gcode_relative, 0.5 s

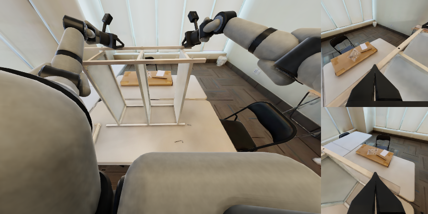R 737 -78 556, 79 45 -41, 50 -87 0, 0. L 731 299 551, 71 -59 -40, -64 -77 -1, 0. Base. Camera 65 60 678, 70 1 -71, 0 -100 0

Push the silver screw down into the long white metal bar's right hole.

T1 G91 G1 X-21.3 Y-20.2 Z26.4 A-1.8 B2.9 C5.0 S13.2
T2 G91 G1 X0.0 Y-0.8 Z-0.6 A-0.1 B-0.1 C-0.1 S0.0
